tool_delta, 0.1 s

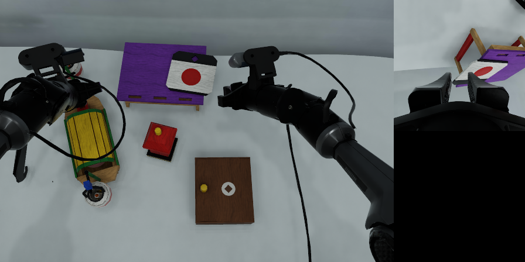R 81 662 349, -42 74 53, -90 -28 -33, 23. L -267 653 333, -16 87 47, -95 -1 -30, 21. Camera 791, 0 93 36, 100 0 0

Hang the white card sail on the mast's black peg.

R500493514485507519501 L499500498500500499501
